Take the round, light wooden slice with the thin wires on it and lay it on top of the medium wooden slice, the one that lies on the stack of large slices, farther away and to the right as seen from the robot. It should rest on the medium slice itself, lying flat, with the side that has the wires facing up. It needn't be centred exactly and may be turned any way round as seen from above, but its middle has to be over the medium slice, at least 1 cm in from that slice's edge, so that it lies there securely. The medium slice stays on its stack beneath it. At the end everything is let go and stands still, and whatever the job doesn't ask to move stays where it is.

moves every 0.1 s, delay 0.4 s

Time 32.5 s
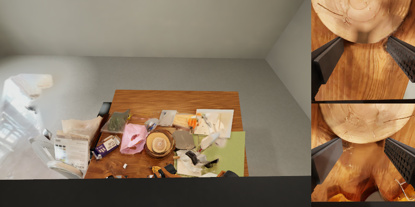C552 R491775291481598500497499600059e550635262 L462776290518598500502500400062e403651243 E500552

L503499501
L502500500
L503500500
L503499501
L502500501
L503500500
R496497501 L506497500
R493494500 L508494500
R495490500 L507489501
R497486500 L505485501
R498480500 L505479501
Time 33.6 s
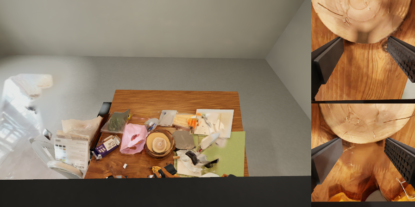C552 R491775291481598500497499600059e551637260 L462776290517598500502500400062e402651243 E500552

R499475501 L506474502
R502472507 L509471508
R504469512 L512469513
R508466518 L516465520e508501506
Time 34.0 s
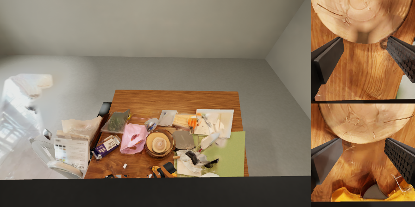C552 R491770291482598500497499600059e555640254 L462771290516599500502500400062e401651242 E500552

R510464523500499501500e518507508 L518462524500499499500e513501510
R506477518e516505513 L516475518
R503490513 L512488513
R502492511 L511492511
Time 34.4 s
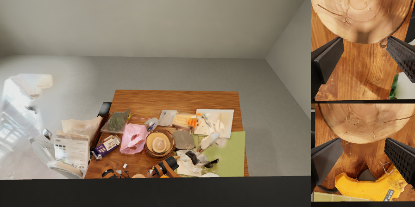C552 R493757295482598500497500600059e560644248 L464758294516599500502500400062e399651242 E500552

R502492512 L511492511500499498500
R502492511 L511491511
R501492511500499501500 L511492511
R502492511e509501514 L511492511500499499500
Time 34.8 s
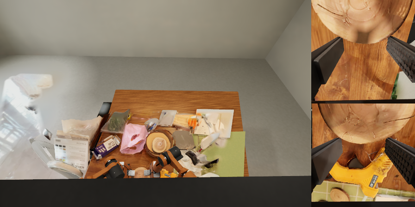C552 R497748302482598500496500600059e565645251 L468749301516599500502500400062e403651246 E500552

R500494508e510501513 L510493508
R501496510 L510495509
R502497512 L511496511500499498500
R502497512 L512496513
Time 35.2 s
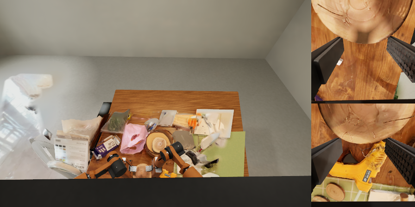C552 R499745307482598499496500600059e567645254 L470746306516599500503499400062e405650250 E500552

R502497512500499501500 L512496512501498499500
R502496513 L512496512e511499507
R503496513 L512496513
R502497512e507498514 L512496513
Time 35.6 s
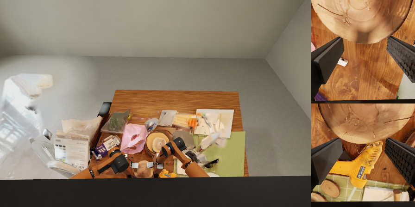C552 R501744311482598500495500600060e569645258 L472745310516599500504499400062e408650253 E500552

R501497509500499501500e507499513 L510497510
R502498511 L510498510
R502499512 L511498511500499498500
R502498513 L512498512
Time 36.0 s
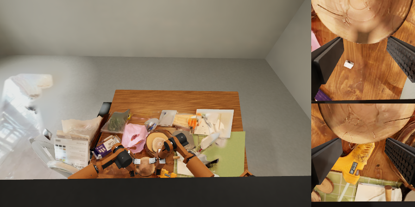C552 R504743317482598499494499600060e571644263 L475744315516599501506500400062e411649257 E500552

R502499513500499501500 L512498513
R502499513 L512498513500499499500
R503498513 L512498513
R503498513 L512498513500499499500e503494517
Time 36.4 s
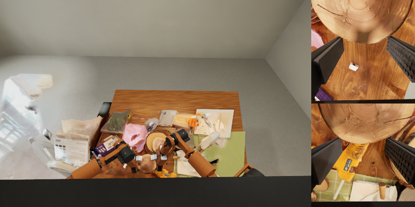C552 R506742321482598499493500600060e573644267 L477744319516599501506500400062e414648261 E500552

R501499511 L510498510e500495515
R501499510500499501500e504497512 L510498511501498498500
R502499512e505496514 L511498512
R503499513 L512498513
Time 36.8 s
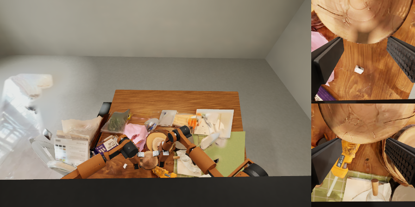C552 R509742327483598499492500600060e573642272 L480744325516599501507500400062e417646266 E500552

R502498513 L512498513
R502499513500499501500 L511498513e506492517
R503499513 L511498513500499499500e505491518
R503498513 L511498514
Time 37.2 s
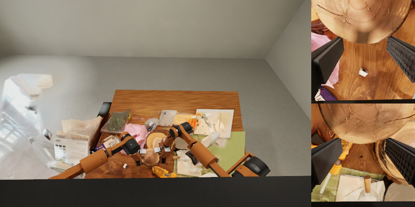C552 R511742332482598499490499600060e574640276 L482744329517599501509500400062e419644271 E500552

R501499510 L510498510
R501499511 L511499510
R502500512 L511500512
R502500513500499501500 L512499514500499499500
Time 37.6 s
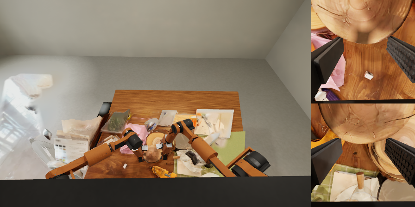C552 R513742337482598499490500599060e575638281 L484744335517599501509500400062e421641277 E500552

R502500513 L512499514
R502499513 L512499513e507489515
R502499512 L511499512501499499500e506489515
R502500511 L510498511
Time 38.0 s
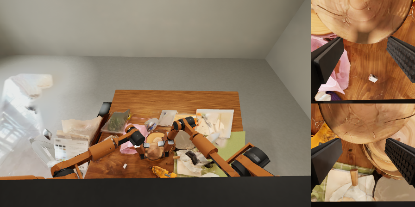C552 R516743342482598498489500599060e574636284 L487744339516599501510500400062e425638282 E500552

R501500509 L510499509
R500500508 L509500509
R500501507 L508500509
R499501507 L508500508
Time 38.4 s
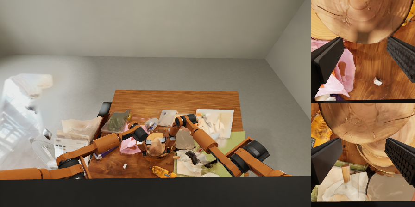C552 R518743347482598498488500599060e574633289 L489745344516599502511500401062e430633288 E500552

R499501506 L509500506
R499501506 L508500506
R499501505 L507500506
R499500505 L508500506
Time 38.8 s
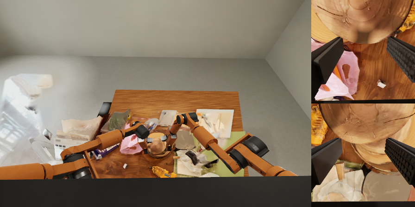C552 R520744350482598498488500599060e573631292 L491746347516599502511500401062e434629292 E500552

R498500504 L508500505
R498501504500499501500 L507499504
R498501504 L507499504e506491508
R498499504 L507499505
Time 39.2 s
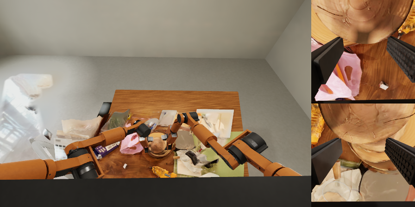C552 R521744353482598498488500599060e571628294 L492746349516599502511500401062e438625294 E500552

R498499503 L506499505
R498501503 L507499504
R498501503 L507500504
R498500504 L506501504
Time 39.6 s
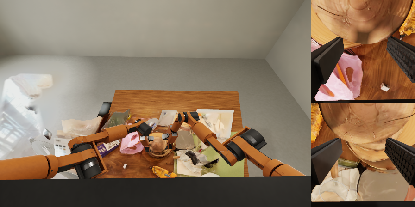C552 R521745354482598498488500599060e570626297 L493747351516599502512500401062e441621297 E500552

R499503502 L506502504
R498501503 L507500505
R499504503 L507501504
R498501502 L506500503
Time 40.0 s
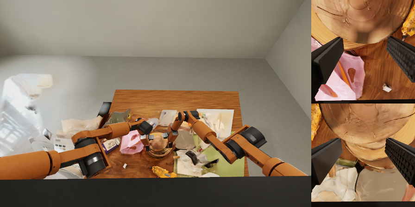C552 R522745356482598498488500599060e570625298 L493747352516599502512500401062e445617300 E500552

R497501500 L505500502
R497499500 L505499500
R497499500 L505499501
R497500500 L504499501
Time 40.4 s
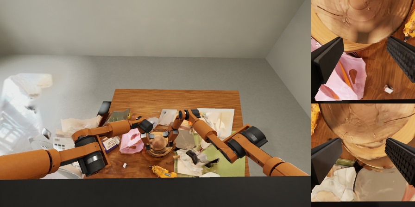C551 R520742361482598499490500599060e566624301 L491744358516599501510500400062e441614307 E500552

R496500500 L505499501
R496500499 L505499501
R497499500 L505499501
R497500500 L505499501
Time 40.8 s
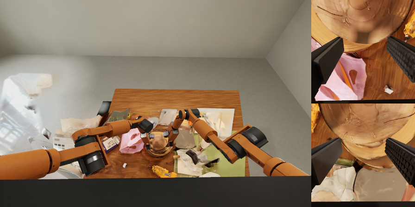C551 R520741361482598499490500599060e566624301 L491743358516599501510500400062e441614307 E500552

R497500499 L505499501
R497499500 L504499501
R497500499 L505499501
R497500500 L505499500
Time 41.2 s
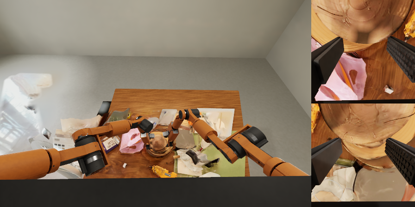C551 R520741361482598499490500599060e566624301 L491743359516599501510500400062e441614307 E500552

R497502500 L504501500
R497503500 L504503501
R496503500 L505503501
R497503499e499504499 L505502501
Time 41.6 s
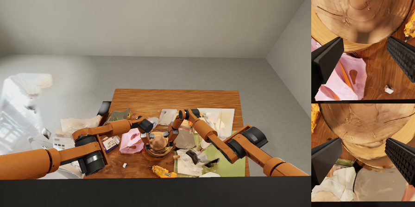C551 R520741361482598499490500599060e566624301 L491743359516599501510500400062e442614307 E500552

R497502500 L505502501
R497504500 L505503501
R497503499e499504499 L505502500
R496501500 L505501501
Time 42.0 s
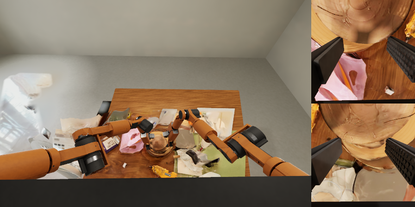C551 R520742361482598499490500599060e566624302 L491744358516599502510500400062e442614307 E500552

R497503500 L504503501
R497505499 L505504500
R496504500 L505503501e499509498
R500500500 L500500500500500500500
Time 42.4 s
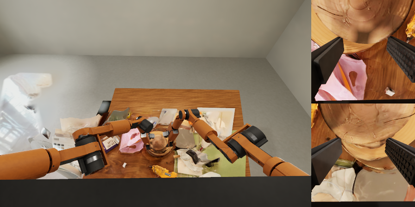C552 R522742357482598498489500599060e569624298 L493744354516599502510500401062e444614303 E500552

R500500500 L500500500
R500503499 L501502500
L502499501
R500500500 L501499500
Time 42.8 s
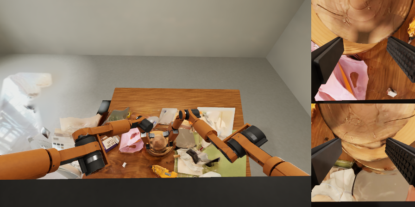C552 R522742357482598499489499599060e569624298 L493743355516599502509500400062e444614303 E500552

R501500500 L500500499
R501500500 L499501499
hold
hold
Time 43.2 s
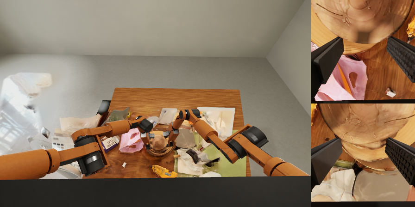C552 R522742357481598498489499599060e569625297 L493743354517599502510500400062e443615302 E500552

hold
R500501500500500499513 L500500500500500500511
R501501500500500499513 L498501500500500500511
R503500500500500500510 L497501500500500500510e491510496
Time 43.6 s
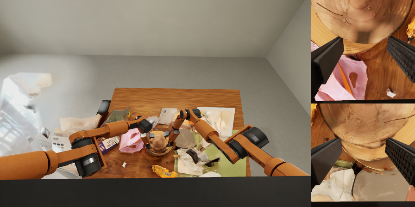C552 R522742357481598499489499599060e570625297 L493743355517598502510500400062e440617302 E500552

R506501500 L495501499500500500505e489511494
R508502501e504501500 L493501499
R508501501 L491501499
R510499500 L489500498
R511498500 L488499497
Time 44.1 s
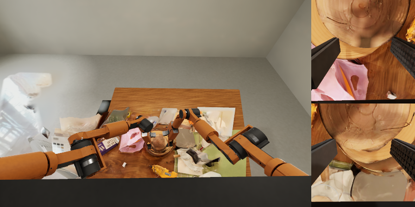C552 R521740358480598499488498599071e571626297 L496741355519598503509501400070e439619301 E500552

R511494498 L487495495
R511490496 L488490494
R511484495 L489483493e478515486
R511480493 L488480491e478516483
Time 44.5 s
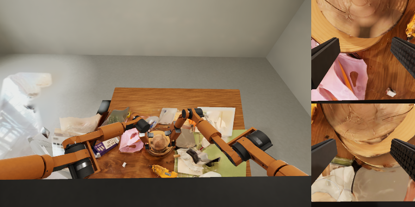C552 R525740358480598499489499599071e574628295 L492741354519598503510501400070e432623299 E500552

R511477491 L488477488
R510475490 L489474488
R507478492 L491478491
R506483493 L494483492
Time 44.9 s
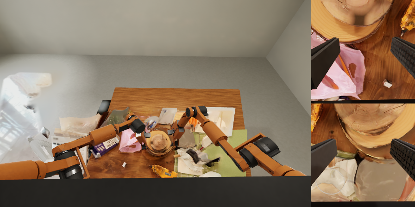C552 R529734356480598499489499599071e581632292 L488735352519598503509501400070e422629295 E500552

R504492496 L496492496e498504492
L498499499e503503493
hold
hold
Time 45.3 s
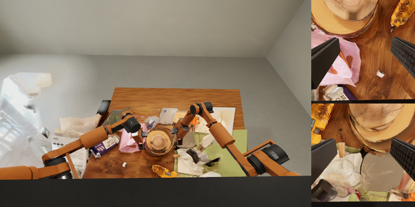C552 R532723352480598498488499599071e588636288 L484724348519598503510501400070e414633291 E500552

hold
hold
hold
hold
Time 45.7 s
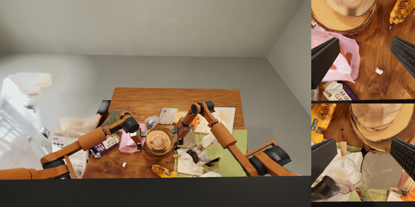C552 R532721352480598499488499599071e589636287 L483723347518598503510501401070e414634290 E500552

hold
hold
hold
hold
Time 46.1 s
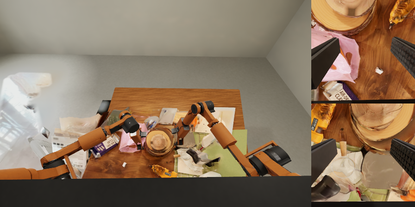C552 R532721352480598499488499599071e589636287 L482723347518598503510501401070e414634290 E500552

hold
hold
hold
hold
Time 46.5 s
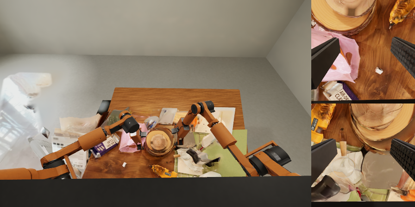C552 R533721352480598499488499599071e589636287 L482723347518598503510501401070e414634290 E500552

hold
hold
hold
hold
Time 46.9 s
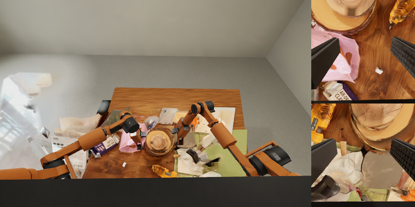C552 R533721352480598499488499599071e589636287 L482723347518598503510501401070e414634290 E500552

done
